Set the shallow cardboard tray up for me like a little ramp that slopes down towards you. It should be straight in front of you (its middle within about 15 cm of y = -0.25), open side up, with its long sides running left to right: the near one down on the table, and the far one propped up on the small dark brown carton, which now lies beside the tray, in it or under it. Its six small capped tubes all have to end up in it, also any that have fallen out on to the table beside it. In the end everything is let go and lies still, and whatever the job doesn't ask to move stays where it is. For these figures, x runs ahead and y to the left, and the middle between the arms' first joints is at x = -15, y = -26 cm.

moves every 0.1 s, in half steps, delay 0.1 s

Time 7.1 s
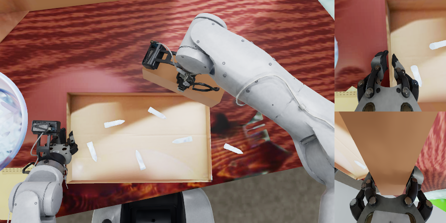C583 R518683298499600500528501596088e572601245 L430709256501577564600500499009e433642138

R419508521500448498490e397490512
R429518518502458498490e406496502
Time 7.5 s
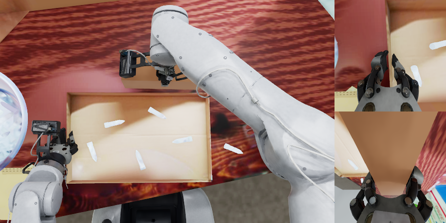C583 R504686303499600501498499600088e555601246 L430709256501577564600500499009e433642138

R502556496
R498540494
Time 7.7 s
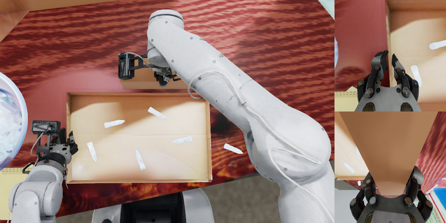C583 R505692303500600500498500600088e552603245 L430709256501577564600500499009e433642138

R496518496500500500534
R500506496500500500534
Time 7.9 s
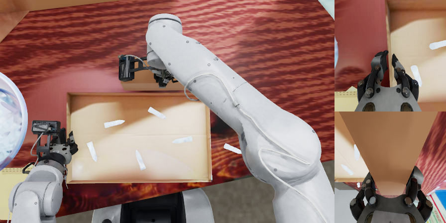C583 R504694302500600500498500600092e551604245 L430709256501577564600500499009e433642138

R500502500500500500528
R504504500500500498509
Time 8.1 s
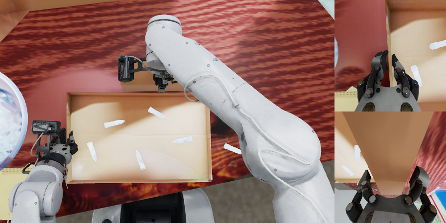C583 R504694302499600500498500600115e551604244 L430709256501577564600500499009e433642138

R502504498
R500504496
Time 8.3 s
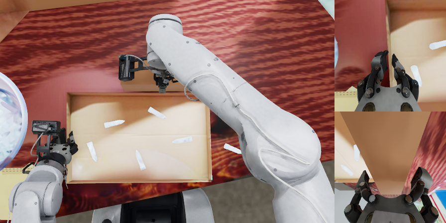C583 R504694303499600500498500600120e551604244 L430709256501577564600500499009e433642138

R502504496
R502504496
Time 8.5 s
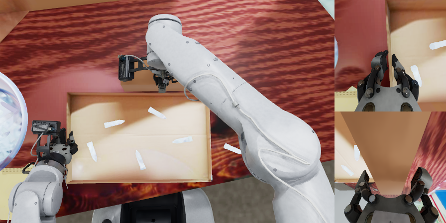C583 R504694302499600500498500600120e551604244 L430709256501577564600500499009e433642138

R502504498
R504504498
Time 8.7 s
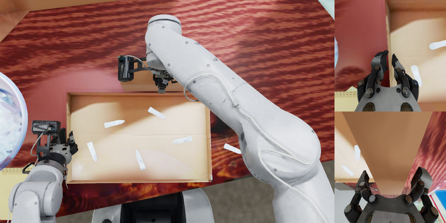C583 R504694302499600500498500600120e551604244 L430709256501577564600500499009e433642138

R504504498
R502504498
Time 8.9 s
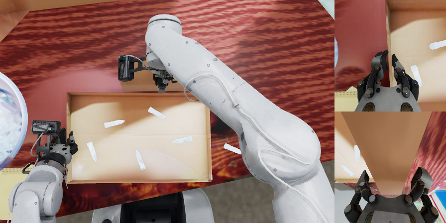C583 R504694302499600500498500600120e551604244 L430709256501577564600500499009e433642138

R504504498
R502506496
R502506496
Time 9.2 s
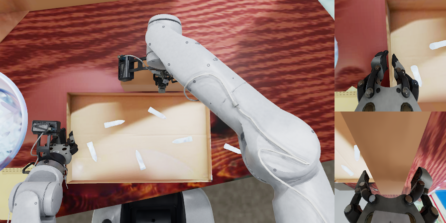C583 R504694303499600500498500600120e551604245 L430709256501577564600500499009e433642138

R502504498
R504504498
R502506496
R502506496
R502476496
R502448496
R512424495
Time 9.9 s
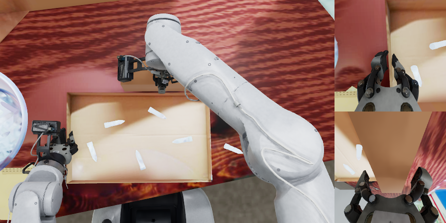C583 R503689302500600500498500600120e554602245 L430709256501577564600500499009e433642138

R523418485500502502500
R553450459500508504460
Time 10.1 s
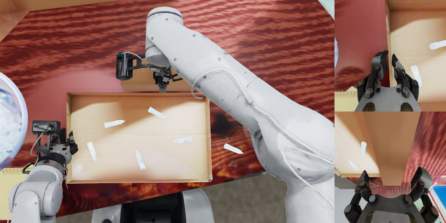C583 R504683300499600500498500600120e558599246 L430709256501577564600500499009e433642138

R578484437502514504460
R599510414500516504460
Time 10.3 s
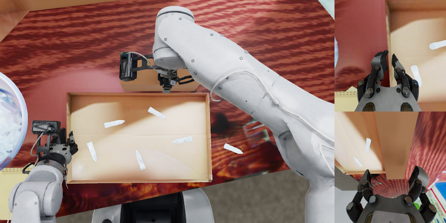C583 R509678296497600501503499600099e569596246 L430709256501577564600500499009e433642138

R604516406500516504460e643484457
R606524402500516506469e634488444
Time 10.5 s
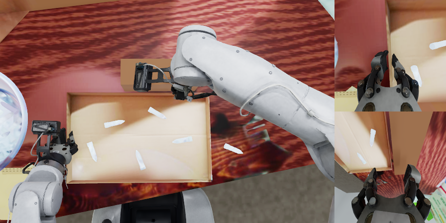C583 R520679285494600502510499599063e587595242 L430709256501577564600500499009e433642138

R606528404500516506484
R606534404500518506500
